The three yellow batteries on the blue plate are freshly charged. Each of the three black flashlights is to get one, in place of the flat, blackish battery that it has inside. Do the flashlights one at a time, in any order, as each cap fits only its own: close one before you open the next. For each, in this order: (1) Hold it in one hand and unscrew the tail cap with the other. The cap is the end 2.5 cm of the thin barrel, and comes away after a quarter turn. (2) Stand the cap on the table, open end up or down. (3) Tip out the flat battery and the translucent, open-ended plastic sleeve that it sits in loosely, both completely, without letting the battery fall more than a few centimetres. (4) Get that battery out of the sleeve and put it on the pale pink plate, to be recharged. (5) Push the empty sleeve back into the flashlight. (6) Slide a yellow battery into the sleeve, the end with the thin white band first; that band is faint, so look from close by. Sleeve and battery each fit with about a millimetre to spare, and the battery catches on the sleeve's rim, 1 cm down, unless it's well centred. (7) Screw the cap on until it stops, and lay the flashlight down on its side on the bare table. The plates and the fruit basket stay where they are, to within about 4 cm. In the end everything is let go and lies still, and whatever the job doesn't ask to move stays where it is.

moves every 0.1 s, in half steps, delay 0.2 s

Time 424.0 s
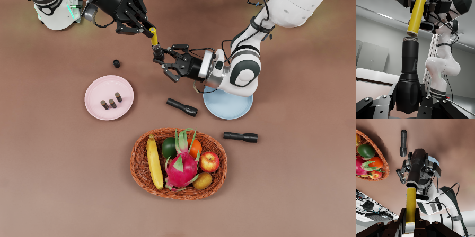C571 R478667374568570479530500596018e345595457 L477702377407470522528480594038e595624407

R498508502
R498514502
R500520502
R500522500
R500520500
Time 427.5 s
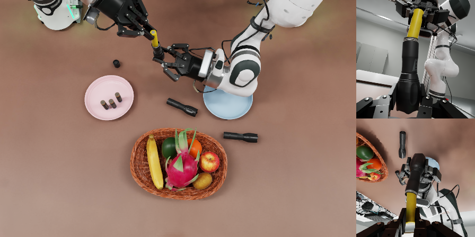C571 R478671374568570479530500596018e346595456 L477700377408468522529481594038e595624407

R496488492 L502516496500498494490
R496490492 L502516496
R496490492 L502514498
R496490492 L502510498
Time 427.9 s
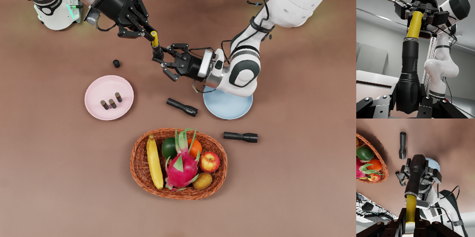C571 R478672374568570479530501596018e347595456 L476701377408468522529481594038e594624407

R496488494 L504508500
R498486496 L504504500
R498482498 L504504502
R498480498 L504502502
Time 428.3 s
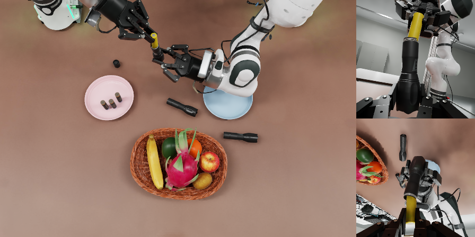C571 R478674374567571479530501596018e348595455 L476702377407470522528480594038e595624407

R498480500 L504500502
R498480500 L504500502
R498480500
R498480500
R498480500
R498480500
R498480500
R498480500
R498480500
R498480500
R498484502 L500502504
R498492502 L498502504
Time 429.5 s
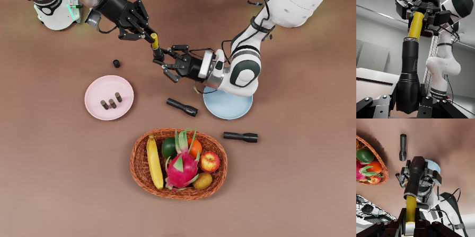C571 R478673374567571479530500595018e348595455 L477702376407470521528480594038e595624408

hold
R498504502
R498506504
R498506504
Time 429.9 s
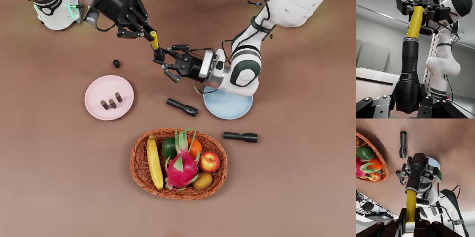C571 R478671373568570478530500595018e346595456 L477702377407470521528480594038e595624408

R498506504
R498506502
R500506502
R500504502
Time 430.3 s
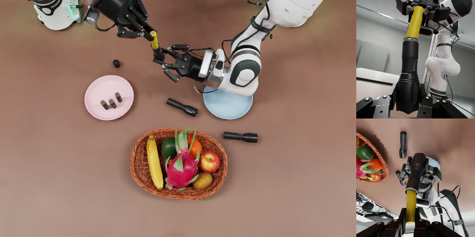C571 R478671374568570479530500596018e346595456 L477702377407470522528480594038e595624408

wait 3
R500506496
R498510494
R498512494
R498514494
R500516494
